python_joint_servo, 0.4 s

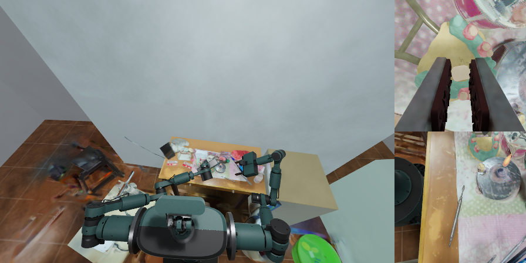R joints 145 -79 89 82 -121 122 -53, 411 -310 195, 6 64 -77, 99 -11 -1, 81. L joints -123 -135 151 -45 8 79 -102, 472 -129 64, 40 -18 -90, 43 -83 35, 9. Camera -73 -63 1177, 63 4 -78, 6 -100 0
right.servo_j([2.529, -1.380, 1.555, 1.426, -2.117, 2.121, -0.919])
right.gripper.move(0.081)
left.servo_j([-2.141, -2.351, 2.644, -0.784, 0.138, 1.384, -1.772])
left.gripper.move(0.009)

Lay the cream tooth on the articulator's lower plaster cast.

right.gripper.move(0.079)
left.servo_j([-2.145, -2.360, 2.624, -0.725, 0.147, 1.338, -1.777])
left.gripper.move(0.000)
